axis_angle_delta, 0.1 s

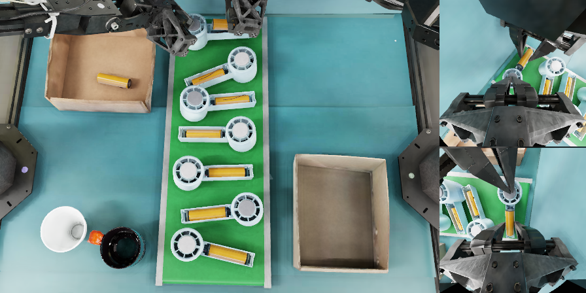R 311 -28 83, -6 30 -95, 100 9 -3, 20. L 301 61 97, 41 -56 -72, -80 -60 1, 0. Camera -156 -17 781, 27 1 -96, 2 -100 -1

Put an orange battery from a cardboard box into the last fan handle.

right position: 0.3 0.1 1.3; rotation: 0.93 -0.33 -0.18 1.7; gripper: 0.0
left position: 0.0 0.4 -0.8; rotation: 0.80 0.57 0.17 1.3
